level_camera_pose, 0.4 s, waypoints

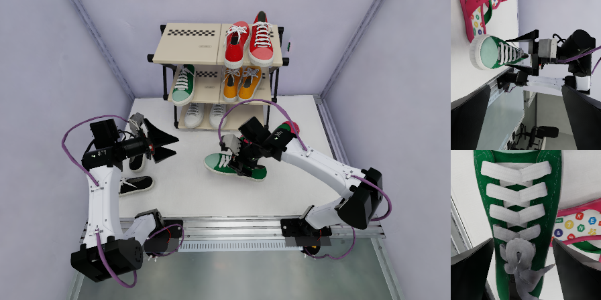R 52 683 324, -54 83 11, 25 3 97, 72. L -185 545 336, 81 27 51, 32 -95 -1, 87. Camera 849, -1 86 50, 100 1 0
R513671331446583511525503597072 L454636334581527551532405499087

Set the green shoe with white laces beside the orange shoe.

R513663330436577503507502600032 L460646330591527531529404499088
